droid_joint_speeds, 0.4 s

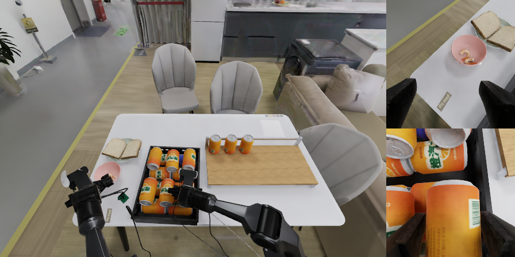R joints 66 120 -100 -31 60 83, 296 103 104, 49 4 -87, -8 -99 -10, 66. L joints 35 62 -50 5 42 -10, 241 464 229, 50 43 -75, 65 -76 -1, 83. Camera -82 75 895, 70 0 -71, 1 -100 1

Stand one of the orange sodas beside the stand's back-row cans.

[0.00, -0.23, 0.03, 0.00, 0.00, 0.01, 0.71, 0.00, 0.00, 0.00, 0.00, 0.00, 0.00, 0.00]
